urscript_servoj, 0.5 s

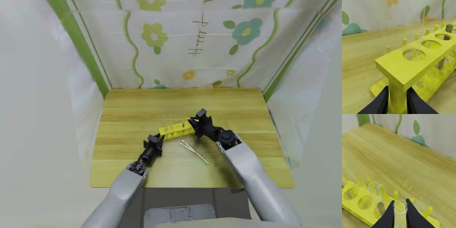R joints 8 -16 17 95 -4 -15 21, 538 -71 133, 71 57 -41, 62 -78 -1, 13. L joints -7 24 -31 -81 17 -15 5, 503 79 50, 83 -53 -20, -54 -84 0, 21. Torso joints -160. Base. Head -5 60. Camera 163 54 866, 49 -4 -87, -8 -100 0
servoj([0.1468, -0.2833, 0.2971, 1.6645, -0.0781, -0.2653, 0.3691]) # right
rq_move(218) # right
servoj([-0.1211, 0.4111, -0.5469, -1.4080, 0.2922, -0.2662, 0.0869]) # left
rq_move(195) # left
set_torso([-0.160])
set_base([0.000, 0.000, 0.0000])
set_head([-0.0810, 1.0518])

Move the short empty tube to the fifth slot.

servoj([0.1464, -0.2833, 0.2972, 1.6618, -0.0770, -0.2653, 0.3691]) # right
rq_move(168) # right
rq_move(217) # left
set_base([0.000, 0.000, 0.0001])
